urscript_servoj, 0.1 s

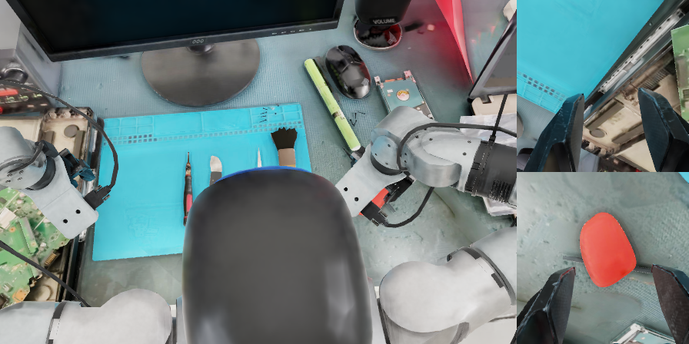R joints -84 -86 83 -35 5 18 72, 219 -178 59, 4 -4 -100, 79 61 1, 54. L joints -87 102 -81 4 4 -55 -64, 245 268 88, 21 -9 -97, -51 84 -19, 36. Camera -27 22 682, 42 -4 -91, -8 -100 0
servoj([-1.4649, -1.4982, 1.4542, -0.6164, 0.0956, 0.3105, 1.2550]) # right
rq_move(87) # right
servoj([-1.5208, 1.7849, -1.4171, 0.0660, 0.0764, -0.9615, -1.1099]) # left
rq_move(143) # left

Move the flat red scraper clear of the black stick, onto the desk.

servoj([-1.4583, -1.4963, 1.4559, -0.6126, 0.0981, 0.3037, 1.2552]) # right
rq_move(84) # right
rq_move(139) # left
